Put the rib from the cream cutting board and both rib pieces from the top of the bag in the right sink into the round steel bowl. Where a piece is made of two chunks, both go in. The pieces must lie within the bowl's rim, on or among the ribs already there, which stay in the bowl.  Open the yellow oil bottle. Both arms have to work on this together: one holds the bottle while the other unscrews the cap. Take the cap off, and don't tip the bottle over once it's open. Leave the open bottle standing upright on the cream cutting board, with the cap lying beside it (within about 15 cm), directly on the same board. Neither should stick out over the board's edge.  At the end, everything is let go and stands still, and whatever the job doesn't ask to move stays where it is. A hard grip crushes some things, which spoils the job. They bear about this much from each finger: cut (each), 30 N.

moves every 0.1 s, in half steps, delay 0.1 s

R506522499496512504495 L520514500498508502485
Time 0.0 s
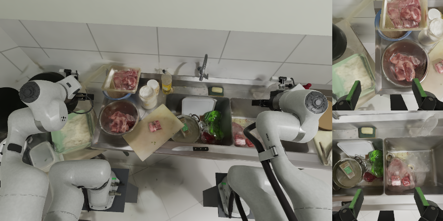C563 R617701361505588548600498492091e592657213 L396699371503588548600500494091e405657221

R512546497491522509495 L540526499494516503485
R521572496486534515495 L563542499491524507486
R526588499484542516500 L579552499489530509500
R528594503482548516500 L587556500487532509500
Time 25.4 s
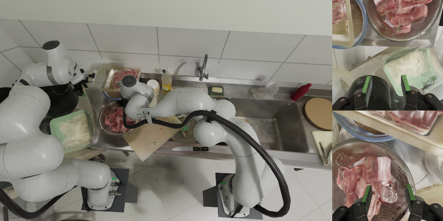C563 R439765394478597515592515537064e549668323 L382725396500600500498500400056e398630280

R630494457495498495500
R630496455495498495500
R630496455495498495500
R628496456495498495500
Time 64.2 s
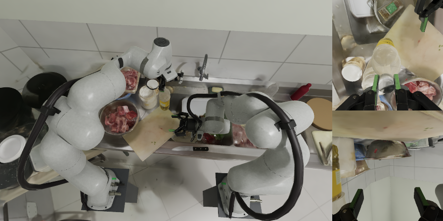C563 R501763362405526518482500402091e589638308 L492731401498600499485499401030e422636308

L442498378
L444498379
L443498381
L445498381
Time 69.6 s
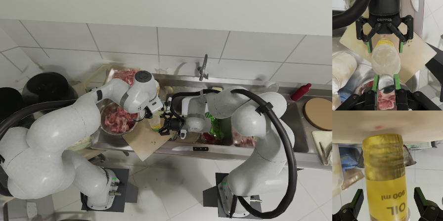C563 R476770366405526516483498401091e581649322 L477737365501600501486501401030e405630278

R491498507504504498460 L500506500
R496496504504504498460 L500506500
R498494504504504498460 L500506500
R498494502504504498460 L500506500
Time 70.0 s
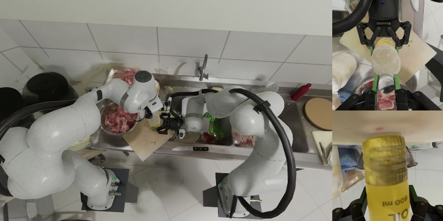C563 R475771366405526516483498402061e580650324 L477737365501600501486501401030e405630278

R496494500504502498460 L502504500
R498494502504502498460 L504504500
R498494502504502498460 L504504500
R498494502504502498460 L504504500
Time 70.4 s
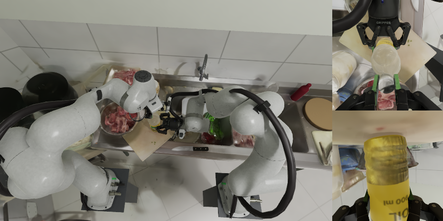C563 R475771366405526516483498402060e580650324 L477737365501600501487501401030e405630278

R498494502 L504504500
R498494502 L504504500
R498494502 L504504500
R498494502 L504504500
R498494502 L504504500498452502490
R498494502 L504504500498404502490
R498494502 L504504500498370502490
R498494502 L504504500498394502490
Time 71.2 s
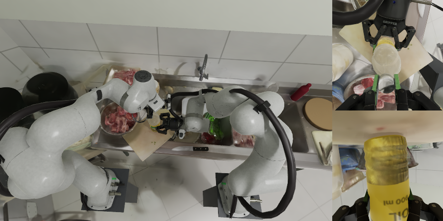C563 R475771366405526517482499402060e580650324 L476737365500600501520501402030e405630278

R498494502 L504504498498386500490
R498494502 L504504498498372500490
R498494502 L504504498498352500490
R498494500 L504504496498350500490
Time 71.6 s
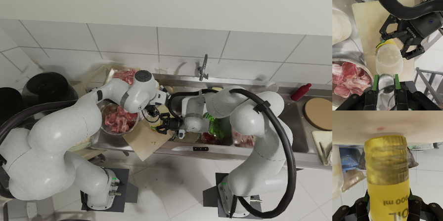C563 R475771366405526517482499402060e580650324 L476737366500600501574500433030e407630277

R498494500 L506504497498388500490
R498494500 L506504497500384500490
R498492500 L505506495500370500490
R498492500 L505508493500350500490
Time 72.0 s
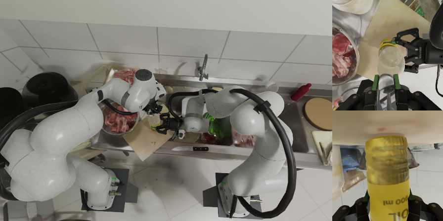C563 R475771367405527518481500402060e580650324 L477736366499600500599501490030e408630276

R498492500 L503500492500382498490
R498492500 L505494493500420498490
R498492498 L505480493500450498490
R498492498 L505470493500464498490
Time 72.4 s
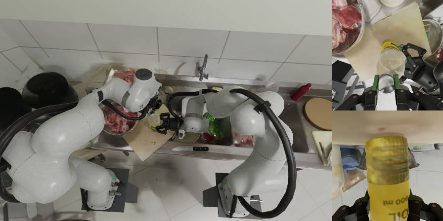C563 R475771367405526518481500402060e580650324 L476736366499600499593501538030e410631275

R498494500 L507462493500472498490
R500494500 L507458495502478498490
R500494500 L508454499504482498490
R502494502 L508450499506484499490
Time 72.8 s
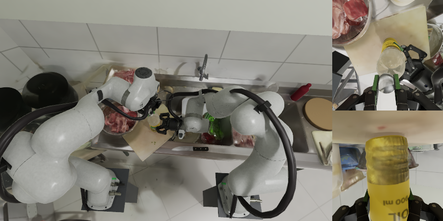C563 R475771366405526518482501402060e580650324 L476735365499600497588503548030e410631274

R502494502 L508448499506484497490
R502494502 L508446501506484497490
R500494502 L508446501506484497490
R500494502 L504454500506488499490
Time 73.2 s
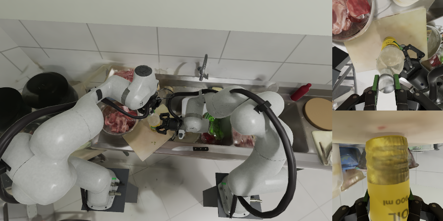C563 R475771366405526518482501402060e580650324 L477731365500600497585502553030e410631274

R500494500 L500462504508492499490
R500494500 L495468505508494501490
R500494500 L495470505508494501490
R500494500 L495470505508494501490
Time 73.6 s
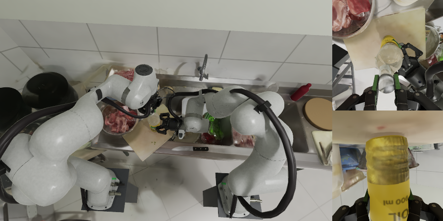C563 R475771366405526518482500402060e580650324 L478730364500600497584502554030e410631273

R500494500 L495470505508494499490
R500494500 L493472505506496499490
R500494500 L494480503
R500494500 L496490500
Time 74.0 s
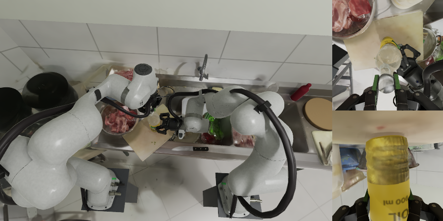C563 R475771366405526518481500402060e580650324 L477727365500600500583500556030e410631271

R502496500
R502496500 L502506498
L502508500
L500508500
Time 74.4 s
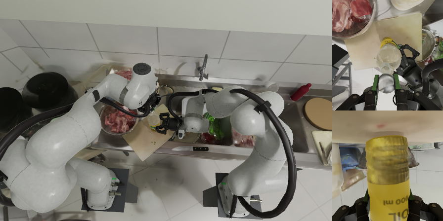C563 R474770367405526518481500402060e580649323 L477726365500600500583500556030e409631269

L500508500
L500508500
L502506502
R502502498 L502504502
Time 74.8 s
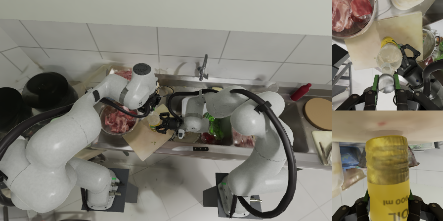C563 R474770367405526518481500402060e580649323 L477726365500600500583500556030e409631269

R502502496 L504502502
R502502496 L504502504
R502502496 L504502504
R502502496 L504502504
R502502496 L504502504
L504502504
L504502504
L504500504
L504498504
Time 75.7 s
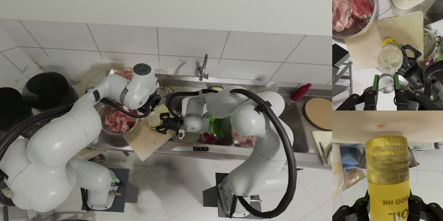C563 R475770366405526518481500402060e580649323 L477727365500600499583500556030e409631270

L504498504
L502498502
hold
hold
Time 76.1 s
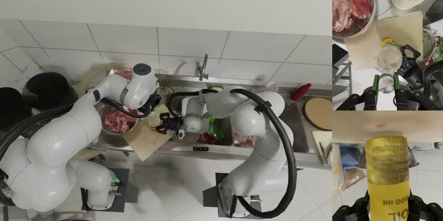C563 R475770366405526518481500402060e580649323 L477727365500600500583500556030e409631270

hold
R500500500500500500532 L488500482500492500490
R500500500500500500532 L474502465500482500490
R500500500500500500532 L456504445500470502490
R500502500500500498523 L438506424502462502490
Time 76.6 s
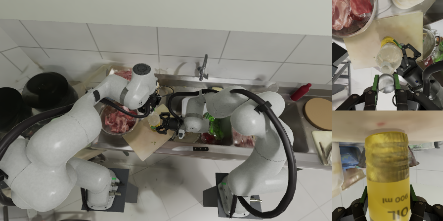C563 R474769367405524518481500402081e580649323 L477728364501600498580500560030e409632268

R504510496498500496510 L424508411504456502490
R505516495 L417508404504454502490
R527510491 L416522406505450505490
R548502489 L420534412505446505490
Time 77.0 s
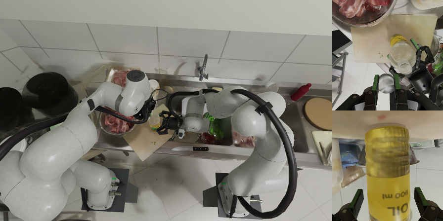C563 R475769366405525518482500402091e581648322 L470730355502600497566501575030e406634259

R572490488 L432556426505446505490
R588476486 L445572439505446505490
R596462485 L458584461507448505490
R599456483 L468590478508450503490
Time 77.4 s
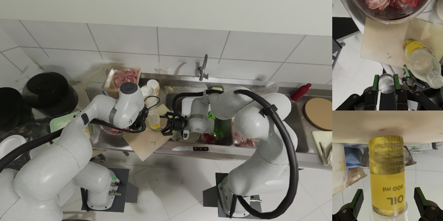C563 R485768365405527518482500402091e584644317 L465739346501600497546502589030e405637250

R595448481 L473592489508452503490
R589442480 L476592495505454505490
R583438481 L480596498504454504490
R578434483 L486600500502456504490
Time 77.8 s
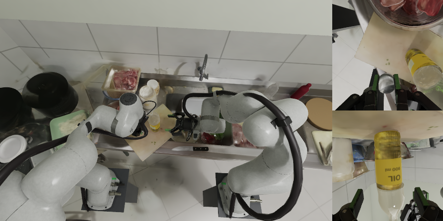C563 R498762362405527518481499402091e587638307 L463751345501600500526500597030e408637250

R566442486 L488602501500456504490
R556448488 L490604499498458502490
R535464492 L492604499498462502490
R519478496 L492606497498466502490
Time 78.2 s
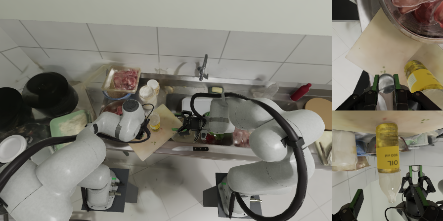C563 R507755360405527518481500402091e589634296 L463764346501600501507499600030e413634259

R508488499 L491606495498474502490
R504494502 L491606493498480502490
R502496504 L491600491498488502490
R502496504 L491596491498492504490
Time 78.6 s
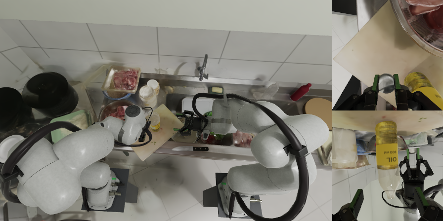C563 R508754359405527518481500402091e589633292 L463778346502600501497499600030e418632275

R501496506 L491584491498496504490
R501498506 L493574491
L493558489
L495546487
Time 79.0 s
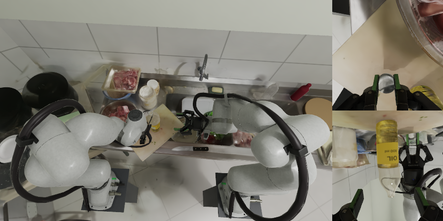C563 R508753360405526518481500402091e589633292 L462789347500600501496499600030e419632291

R496502502 L497530488
R494502499 L499518490
R496502502 L497508492500498500521
R496502502 L495504495500498502521
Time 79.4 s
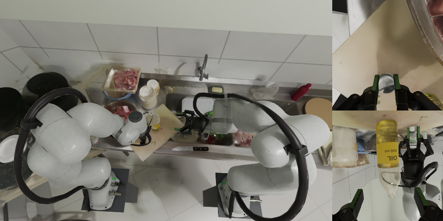C563 R508753360405526518482500402091e589633292 L462792346501600499495501600030e418633300

R498502504 L493502495502498502521
R498502504 L493502495502498502514
R500502504 L493502495
R500502504 L493502495
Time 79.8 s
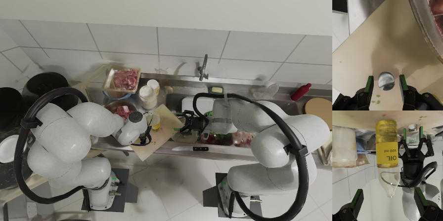C563 R508753360405526518482500402091e589633292 L462792346501600500494500600050e418633300

R500502504 L495502493
L495502493
L495502493
R498504500 L496502498
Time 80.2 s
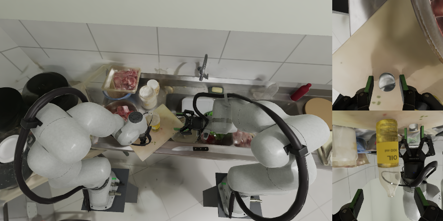C563 R508753360405526518482500402091e589633292 L462792345500600500494500600050e418633300

R498504500
R498504500
R500504500 L500476502
R500504502 L500454502
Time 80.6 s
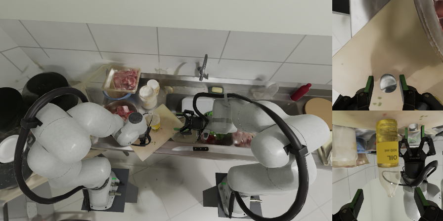C563 R508753360405526518482500402091e589633292 L462793345500600500494500600050e418633298

R500504502 L498424502e526490332
R500504502 L492396503504506504500e519494287
L495384505507506507500
L498376504509506505500
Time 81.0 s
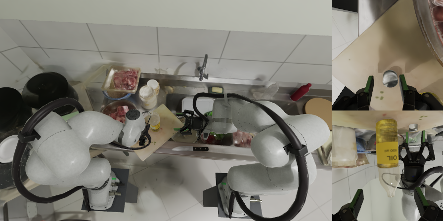C563 R508753360405526518482500402091e589633292 L461785344501600496492504600050e420632284

L500382498508506503500
L501394492504506498500
L505410489502506496500
L510430487501504494500
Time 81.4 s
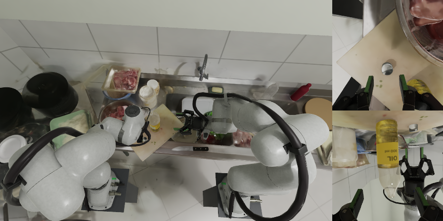C563 R508754360405526518482500402091e589633293 L459772345498600500493499600050e419634263

L514442485499504494500
L514450484497506494500
L516452482497506494500
L518452482497506494500
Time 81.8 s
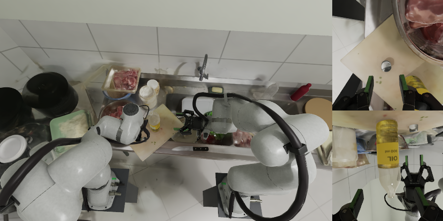C563 R508754360405526518482500402091e589633293 L458767345497600501492498600050e418636255

L520452482497506494500
L520452482497506494500
L518454482497506492500
L518458482497506492500
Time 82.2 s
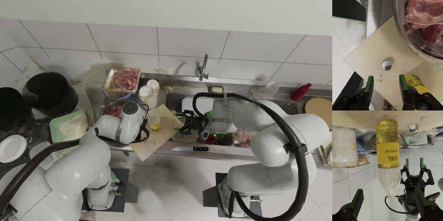C563 R508754360405526518482500402091e589633293 L457764345497600501492499600050e417637252

L520464482497508492500e491520455
L520468482497508494500e493518459
L522472482497508494500
L522474484497506494500
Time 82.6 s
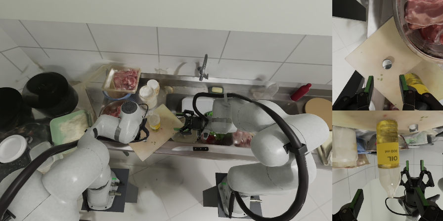C563 R508754360405526518482500402091e589633293 L457763345497600501492499600050e416638250

L522476484497506494500
L522476484497506494500
L518478486499506494500
L511484489
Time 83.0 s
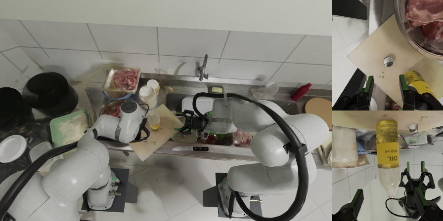C563 R508754360405526518482500402091e589633293 L459761344499600500494500600050e416638248

L505492493
L501500494
L498504498
L496508498
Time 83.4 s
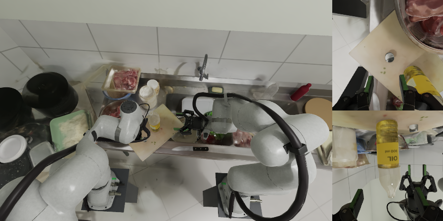C563 R508754360405526518482500402091e589633293 L460759343500600501495499600050e415640245

L496508500
L496508500
L498506500
L500504500
L502504502
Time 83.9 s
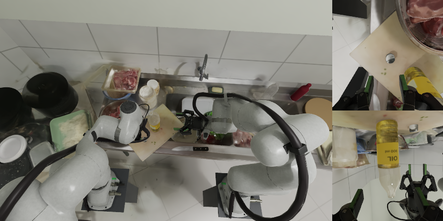C563 R508754360405526518482500402091e589633293 L459759343500600500495500600050e415640245

L502502502
L504502502
L504502502
L504502502
L504502502
L504502502
L502502502
L502504500
L502504500
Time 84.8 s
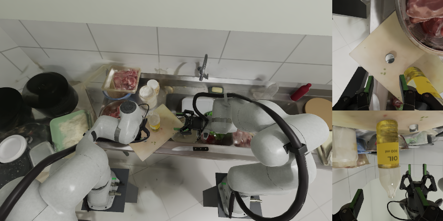C563 R508754360405526518482500402091e589633293 L460759343500600501495499600050e415640245

L502504500
hold
hold
hold
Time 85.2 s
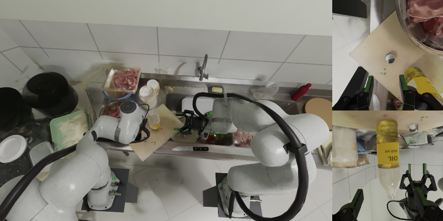C563 R508754360405526518482500402091e589633293 L460760343500600500495500600050e415639246

hold
hold
hold
hold
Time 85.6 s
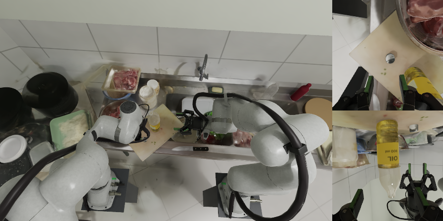C563 R508754360405526518482500402091e589633293 L460760343500600500495500600050e415639246

hold
hold
hold
hold
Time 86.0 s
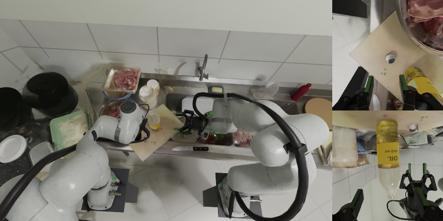C563 R508754360405526518482500402091e589633293 L460760343500600500495500600050e415639246

hold
hold
hold
hold
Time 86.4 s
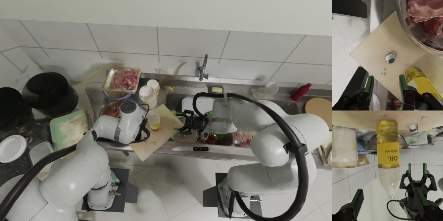C563 R508754360405526518482500402091e589633293 L460760343500600500495500600050e415639246

done
